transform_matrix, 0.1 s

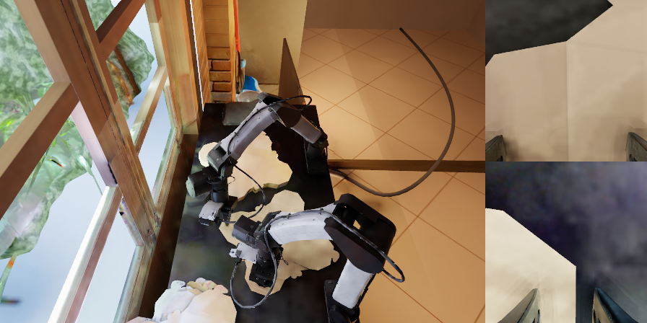R 349 15 17, -6 32 -94, 94 -30 -16, 35. L 204 190 15, 0 0 -100, -31 -95 0, 76. Camera 256 606 936, 3 -69 -72, -100 -4 0
right matrix: 0.331 0.942 -0.055 0.349 0.899 -0.297 0.323 0.015 0.288 -0.156 -0.945 0.017; gripper: 0.035
left matrix: 0.951 -0.309 -0.005 0.204 -0.309 -0.951 -0.001 0.190 -0.004 0.002 -1.000 0.015; gripper: 0.076

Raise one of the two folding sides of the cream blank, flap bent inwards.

right matrix: 0.340 0.936 -0.088 0.329 0.904 -0.299 0.307 0.013 0.261 -0.184 -0.948 0.016
left matrix: 0.951 -0.309 -0.008 0.202 -0.309 -0.951 0.001 0.191 -0.007 0.002 -1.000 0.007
